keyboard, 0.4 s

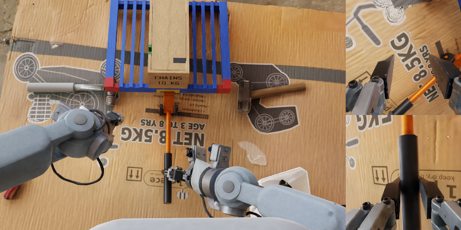R -15 1169 132, -53 83 20, 83 55 -9, 23. L -151 1099 243, 13 96 24, 52 -27 81, 44. Camera 1219, 0 97 25, 100 0 0

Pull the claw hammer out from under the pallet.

R> a1 x23 L> a31 r5 w50 k5 q11 j1
